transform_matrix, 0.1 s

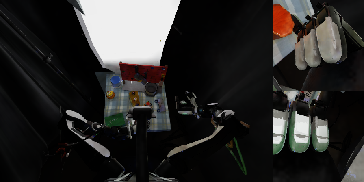R 419 -291 168, 92 -5 -39, 24 -72 65, 58, tips 48 120 71, 59 42 84, 27 85 -5, 45 78 -12, 57 81 -32. L 284 -19 65, 48 -22 -85, -14 -97 18, 40, tips 36 -106 74, 40 -43 81, 18 -76 6, 34 -76 -8, 48 -75 -21. Camera -30 3 1076, 47 2 -88, 1 -100 -1
right matrix: 0.313 0.237 0.920 0.419 0.691 -0.721 -0.049 -0.291 0.651 0.651 -0.390 0.168; gripper: 0.058; thumb: 0.048 0.120 0.071; index: 0.059 0.042 0.084; middle: 0.027 0.085 -0.005; ring: 0.045 0.078 -0.012; little: 0.057 0.081 -0.032
left matrix: 0.866 -0.140 0.480 0.284 -0.034 -0.974 -0.224 -0.019 0.499 0.177 -0.848 0.065; gripper: 0.040; thumb: 0.036 -0.106 0.074; index: 0.040 -0.043 0.081; middle: 0.018 -0.076 0.006; ring: 0.034 -0.076 -0.008; little: 0.048 -0.075 -0.021

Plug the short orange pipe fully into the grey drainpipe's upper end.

right gripper: 0.063; index: 0.059 0.043 0.084
left matrix: 0.863 -0.140 0.485 0.291 -0.011 -0.966 -0.259 -0.015 0.504 0.218 -0.835 0.104; gripper: 0.000
